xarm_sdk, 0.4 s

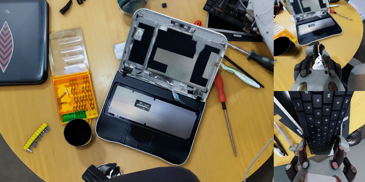R 577 -470 46, 19 -15 -97, 73 -64 24, 94. L 224 38 88, 58 -71 -39, -78 -62 -4, 0. Camera 177 -14 1248, 21 -5 -98, -22 -97 0
right.set_servo_cartesian([577.4, -470.1, 46.1, 165.9, -0.7, 49.2])
right.set_gripper_position(666)
left.set_servo_cartesian([223.8, 37.8, 87.9, -174.9, -66.7, -56.2])
left.set_gripper_position(0)

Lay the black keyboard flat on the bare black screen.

right.set_servo_cartesian([576.2, -470.1, 42.9, 165.9, -0.4, 49.5])
right.set_gripper_position(551)
